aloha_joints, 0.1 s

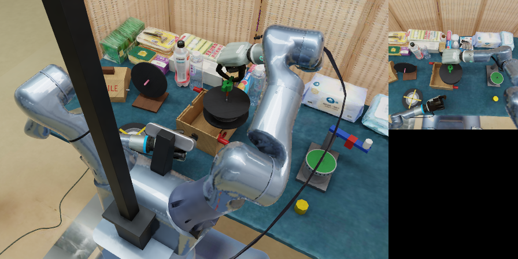R joints 106 -72 -37 -57 -104 65 44, 461 -2 264, -17 0 -99, 7 100 -1, 9, tips -14 100 108, -34 110 137, -40 79 99, -55 78 85, -68 79 71. L joints -13 -110 -28 -54 -7 -65 2, 254 44 192, 12 -51 85, 52 -70 -49, 29, tips -6 97 118, 12 119 146, 17 79 86, 33 80 75, 51 81 70. Camera -310 -278 963, 58 31 -76, 47 -88 0
[-0.229, -1.921, -0.491, -0.944, -0.128, -1.130, 0.035, 0.27, -0.006, 0.097, 0.118, 0.012, 0.119, 0.146, 0.017, 0.079, 0.086, 0.033, 0.080, 0.075, 0.051, 0.081, 0.070, 1.857, -1.252, -0.651, -0.987, -1.807, 1.128, 0.775, 0.09, -0.014, 0.100, 0.108, -0.034, 0.110, 0.137, -0.040, 0.079, 0.099, -0.055, 0.078, 0.085, -0.068, 0.079, 0.071]

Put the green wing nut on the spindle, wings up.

[-0.229, -1.921, -0.491, -0.944, -0.128, -1.130, 0.035, 0.34, -0.006, 0.097, 0.117, 0.012, 0.118, 0.146, 0.017, 0.079, 0.086, 0.033, 0.080, 0.075, 0.051, 0.081, 0.070, 1.837, -1.275, -0.643, -0.982, -1.794, 1.118, 0.750, 0.00, -0.014, 0.100, 0.108, -0.035, 0.111, 0.137, -0.040, 0.079, 0.098, -0.055, 0.078, 0.085, -0.068, 0.079, 0.071]
